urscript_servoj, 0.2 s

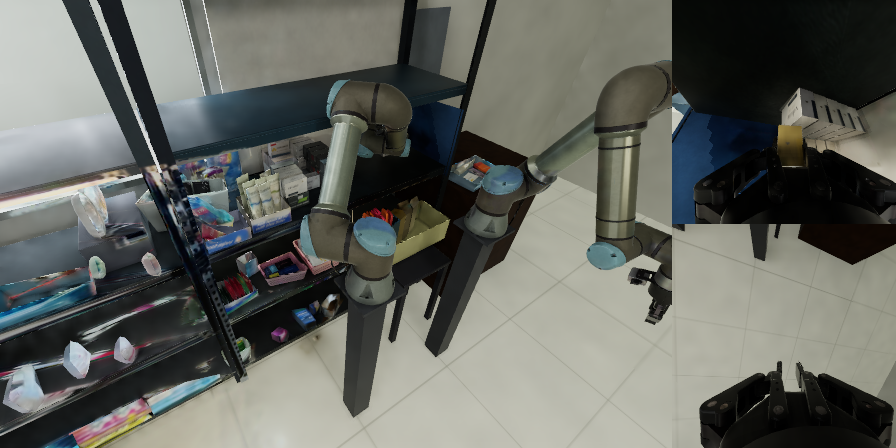R joints -97 -63 126 -161 -75 -17, -523 -416 -46, -15 -26 -95, 21 -95 22, 24. L joints 43 -42 84 -186 -108 13, 631 -326 112, 30 -76 -58, 93 37 0, 35. Camera -482 711 785, 65 -42 -64, -54 -84 1
servoj([-1.7000, -1.0916, 2.1948, -2.8113, -1.3042, -0.2912]) # right
rq_move(184) # right
servoj([0.7532, -0.7258, 1.4644, -3.2450, -1.8869, 0.2296]) # left
rq_move(152) # left

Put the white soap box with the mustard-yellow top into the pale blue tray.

rq_move(185) # right
servoj([0.7508, -0.7319, 1.4736, -3.2486, -1.8848, 0.2276]) # left
rq_move(255) # left
